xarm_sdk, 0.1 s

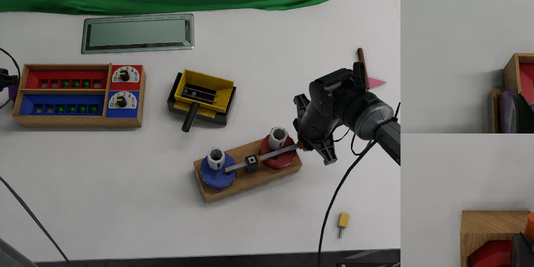R 281 -190 100, 1 -1 -100, -96 -29 0, 17. L 469 472 122, 65 -4 -76, -6 -100 0, 15. Camera -13 15 858, 39 2 -92, -4 -100 -4
right.set_servo_cartesian([280.9, -190.0, 100.4, -179.7, -0.6, -73.3])
right.set_gripper_position(144)
left.set_servo_cartesian([469.0, 471.7, 121.8, -179.7, -40.4, -3.9])
left.set_gripper_position(125)

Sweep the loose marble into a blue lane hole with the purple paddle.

right.set_servo_cartesian([280.8, -190.1, 100.6, -179.7, -0.5, -73.4])
right.set_gripper_position(58)
left.set_servo_cartesian([468.4, 472.2, 121.2, -179.5, -40.2, -4.0])
left.set_gripper_position(0)
